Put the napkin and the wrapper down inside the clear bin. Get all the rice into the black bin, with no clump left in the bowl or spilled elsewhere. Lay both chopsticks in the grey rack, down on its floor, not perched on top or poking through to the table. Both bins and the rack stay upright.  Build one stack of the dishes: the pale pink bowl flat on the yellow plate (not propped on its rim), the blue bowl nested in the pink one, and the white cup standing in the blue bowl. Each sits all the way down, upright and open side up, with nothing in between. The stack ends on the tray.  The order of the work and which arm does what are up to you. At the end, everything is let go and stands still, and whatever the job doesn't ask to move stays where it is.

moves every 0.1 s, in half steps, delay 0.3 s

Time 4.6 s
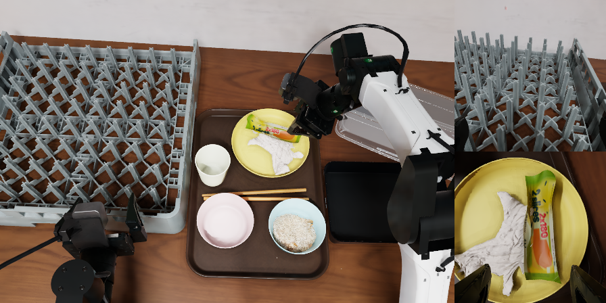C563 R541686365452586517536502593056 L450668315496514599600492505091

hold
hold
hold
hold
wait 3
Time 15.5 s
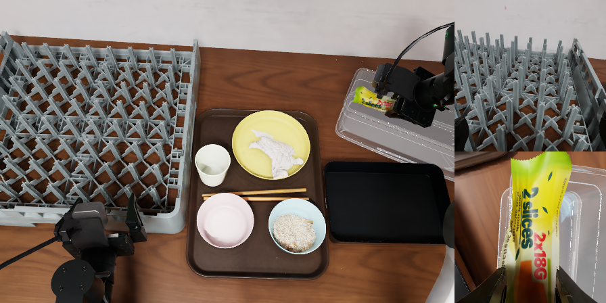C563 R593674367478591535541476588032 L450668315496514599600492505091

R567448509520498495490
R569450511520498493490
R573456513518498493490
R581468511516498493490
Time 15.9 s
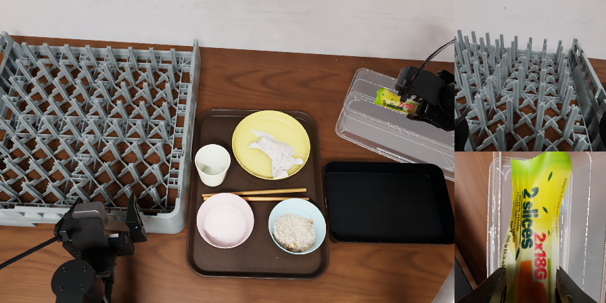C563 R604673365480590538542473587032 L450668315496514599600492505091

R567476509514498495490
R567488507512498495490
R569494509510498497490
R567496511510498497490
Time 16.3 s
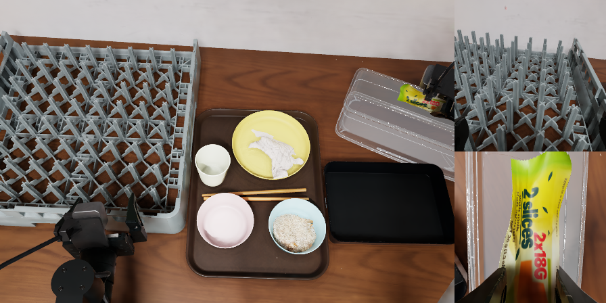C563 R615671365483589542542468585032 L450668315496514599600492505091

R559518512506498498490
R547534511502498500490
R527520512
R517526513502496502490
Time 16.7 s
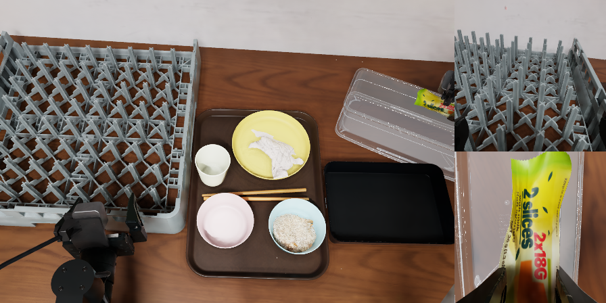C563 R625675365484589542543468584032 L450668315496514599600492505091

R513528515500496502490
R515542515498498502490
R513546513498498504490
R513528513500498502490
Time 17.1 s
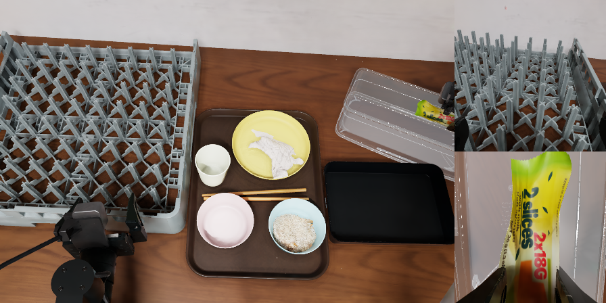C563 R628685364482591537544474586032 L450668315496514599600492505091

R515516515504498500490
R515506517506500500490
R515504517504500500490
R515504517
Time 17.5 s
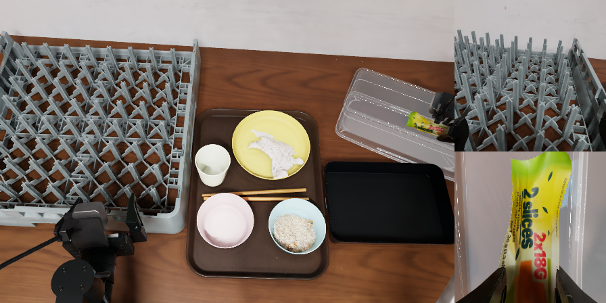C563 R628696364478593531544481588032 L450668315496514599600492505091

R515500517506500498490
R513492513506500498490
R513492513506500498490
R515494515506500498490
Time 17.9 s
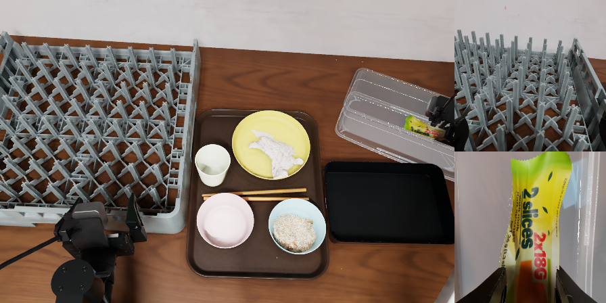C563 R629700365477593529544483588032 L450668315496514599600492505091

R515496515
R513496515506500498490
R513490513
R513488513506500498490
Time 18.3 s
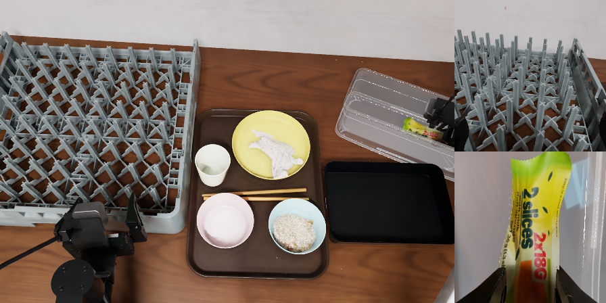C563 R628703364477593527544485588032 L450668315496514599600492505091

R513488513506500498490
R513488513506500498490
R513488513506500498490
R513488513506500498490
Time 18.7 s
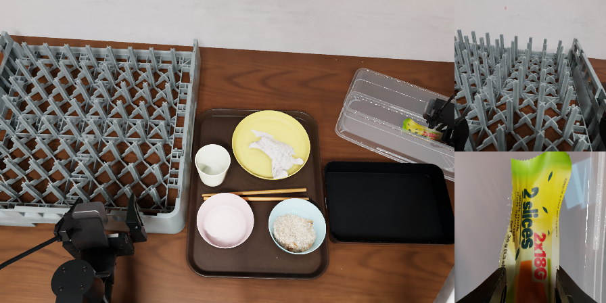C563 R629704365476593527544485588032 L450668315496514599600492505091

R513488513508500497490
R515488513508500495490
R513488511506500498490
R513488509506500498490
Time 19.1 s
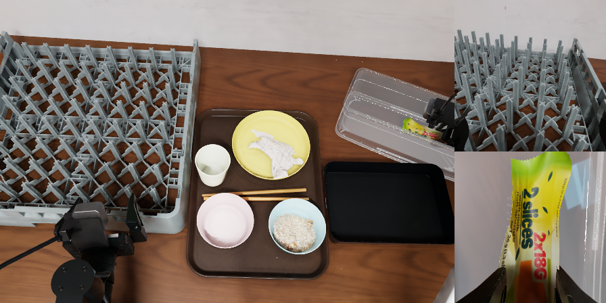C563 R629704365476593527544486589032 L450668315496514599600492505091

R513488511506500498490
R513488511506500498490
R513488511506500498490
R513488511506500496490
R513488511508500495490
R513488511506500498490
R513488509506500498490
R513488509506500498490
R513488509506500498490
R513488509506500498490
R513488509506500498490
R513488509506500498490
R513488509506500498490
R511490507
R506490506
R502494504
R498496504
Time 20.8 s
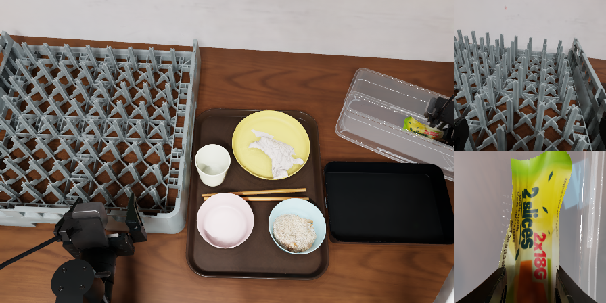C563 R630703366477593528544484588032 L450668315496514599600492505091

R498496504
R498496504502498500514 L504500500498504504500
R498496504502498500509 L508502497496508506500
R498478504506500498507 L522502497491520517495
R498460504508500497500 L532498494488528525495
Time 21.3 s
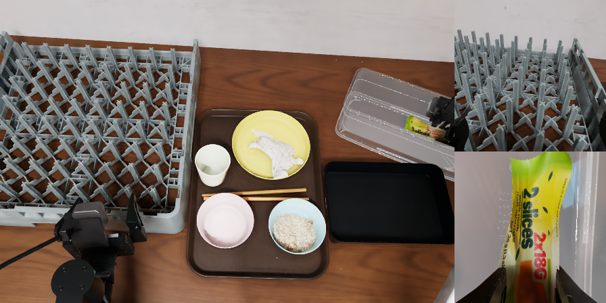C563 R630703366477593529544483588032 L450668315496514599600492505091

R498432504514500495500 L536490494490532529493
R498404502518500493500 L536480494494534528500
R498376504523500490500 L534480494494532526500
R500386506521500491500 L526482496497524520500
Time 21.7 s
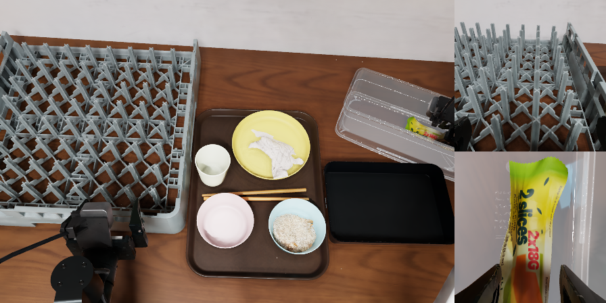C563 R631703366478593530544482588041 L452671314501521598600497500087

R496384506523500490500 L526480496497524520500
R494390502522500493500 L526482494497524520500
R492384499522500493500 L528482494496526522500
R492396499520500495500 L522482497499522518500
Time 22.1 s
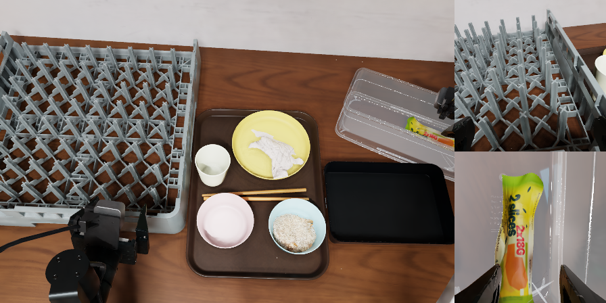C563 R631693367481591536543475587041 L456671313512528595599508485083

R463408492514506497500 L522482497497524518492
R437424488508512501500 L526484494495526520492
R421430483504518504500 L528482494496528522500
R403438489500520504509 L530482496498528524495
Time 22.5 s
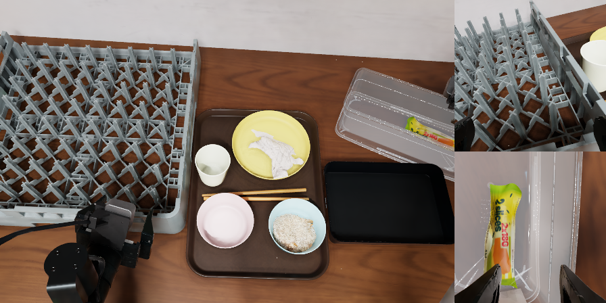C563 R631681368484589544542466584041 L460671312520534592595516474081

R399450487496522506509 L530482496496530524495
R403462483494526506505 L532482494496530524500
R433470483496522504500 L524480496499524518500
R435472480494524504506 L526480496501524518500
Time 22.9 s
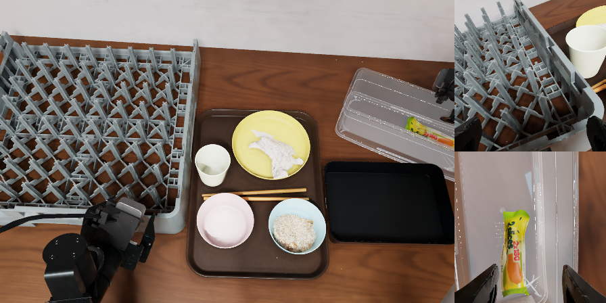C563 R620675367485588545547467582046 L462672311526542587590523462072

R429470481494526504506 L528484496497526518500
R414468480494526504500 L530484496495530520500
R429464483498522502500 L522484498499522516500
R431464483500522504506 L524482498501524518492
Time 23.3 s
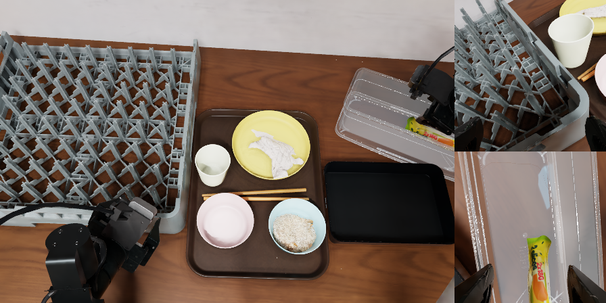C563 R608675365486590540556473579053 L466672310531549581583528451071

R429468481498526504506 L526484496499526518492
R416472478494528506500 L526484498495526520500
R431470481498522504500 L518484501499520516500
R432472479496524504506 L518484501499520518495
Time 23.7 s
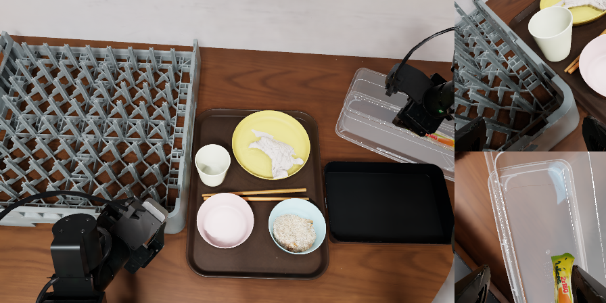C563 R597674364487592538561478576057 L468673309535555576575532442067

R430472475496526504506 L518486499497522520495
R418472474494528506500 L520484499498524522500
R432472475496522504500 L514484503501518518500
R434472474496524504506 L514484503501518518500
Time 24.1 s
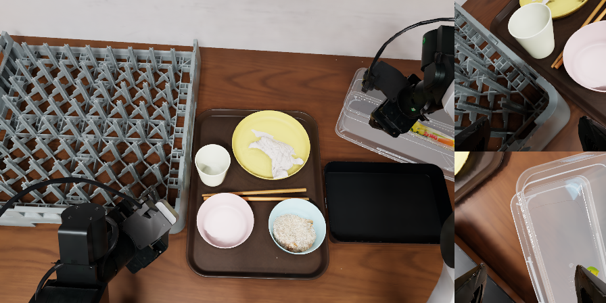C563 R584674363488593535569483570063 L472673307539563567564534431061

R432472473496526504506 L516486501497520518500
R420470473494528506500 L520486501495524520500
R434468476498522506500 L514486503501520516500
R437468482500524506506 L514486503501520518492
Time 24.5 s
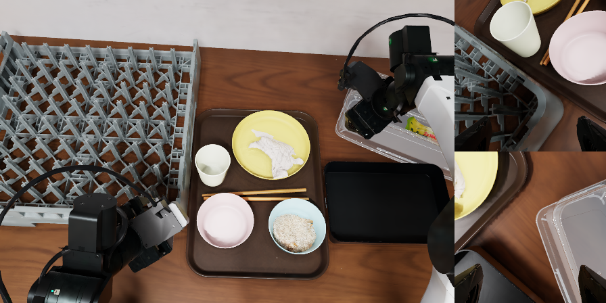C563 R572674361488594531576489564069 L475673306540569560554536423060

R433468485500524506506 L518486501499522518492
R419470484498526506500 L522484502497524520500
R433468489500520506500 L514486503499518516500
R439486494502520504500 L514486503499518516500
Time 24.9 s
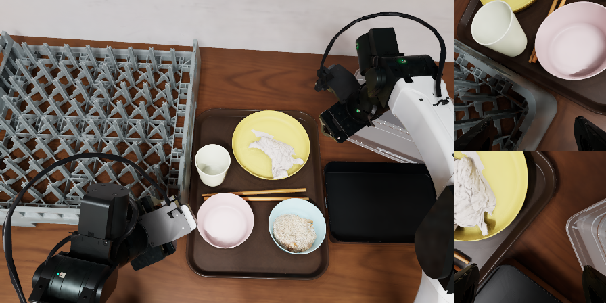C563 R560675358488596526581495558074 L478673305540575552542536417054

R439510494500520504500 L518488501499520518500
R431526491498520504500 L522486502497524520500
R445530488496516502500 L514486505499518516500
R461554483494514498500 L516488505499520516492
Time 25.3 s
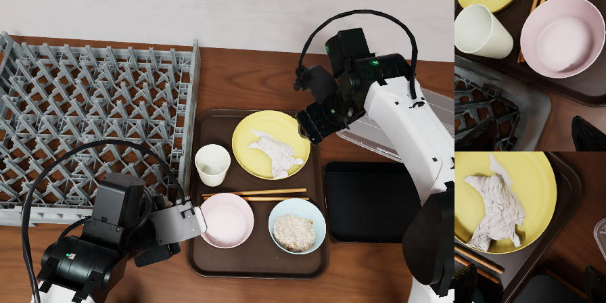C563 R549674356487596525586498552075 L480674304538581544530534411052

R471574484496510496500 L522492500497526520492
R475572482494508496500 L524490500497526518500
R478564477492506495500 L526492500496528522495
R483548481496504496500 L532496500494532526495
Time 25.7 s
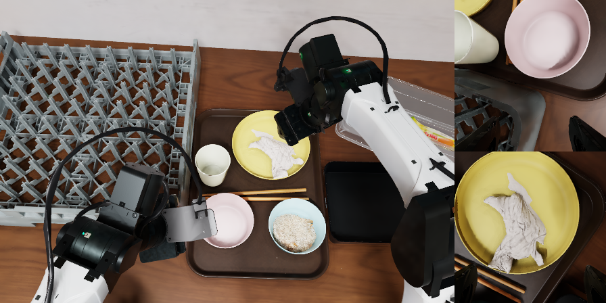C563 R539677357485595528588500547075 L483675303534587535517531406046

R491530487498504496500 L540502499492536529494
R497520484498504496500 L542510499490538529500
R499514486498504496500 L536520500496528522500
R499512486 L530524502501518514500
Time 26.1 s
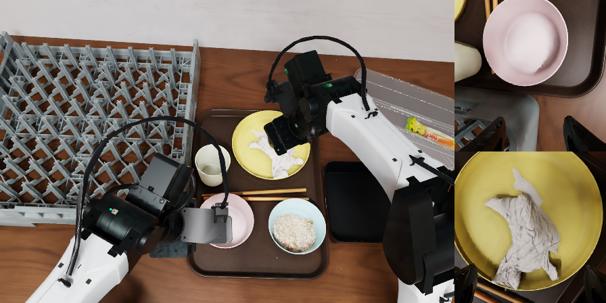C563 R536686355486595526589501546075 L488676302527593523498525403040

R499510488 L522520504503510508500
R499510488 L518520503502506504500
R499510488 L514522501500504504500
R499510488 L512520497
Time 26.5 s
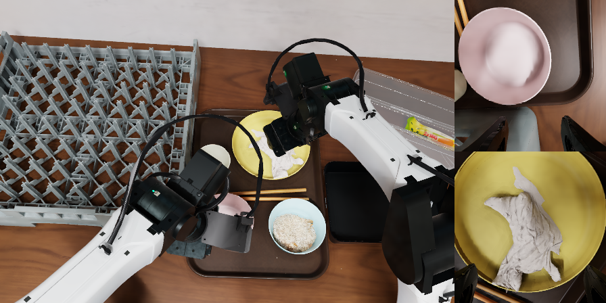C563 R536687355486596526589501545075 L493680301519597515482518403037

R499510488 L508524493
R499508490 L506524494
R500502494 L506526494
L506526494
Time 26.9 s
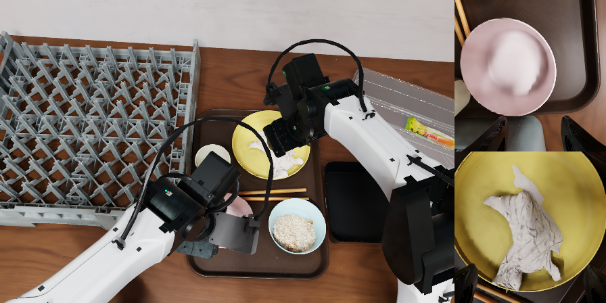C563 R536687355486596525589501545075 L496682301519597516478520404037

R500494500 L502520494
R500494500 L500514494
R500494500 L500510496
R498494500 L500510496
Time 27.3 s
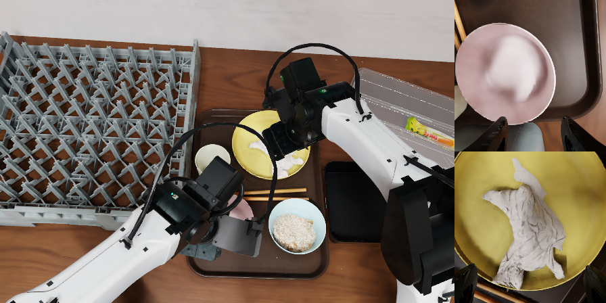C563 R536689354488596524590500544075 L497684301519597516478520404037

R498494500 L500510496
R498494500 L500510496
R500492500 L500510496
R500492500 L498508496
R500492500 L498504498
R500492500
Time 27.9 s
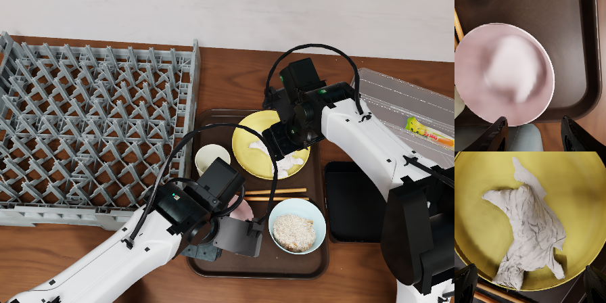C563 R536689354488596524590500544075 L497685301518597515478519404037

R500492500
R500492500
R500492500
R500492500
R498492502
R498492502
R500492502
R498492502
R498492502
R500492502
R498492502
R498492502
R498492502
R498492502
R498492502
R496506506498500498500
R495518510492500495500
R491544519483500491500
R488566531479502489500
R490580527477502488500
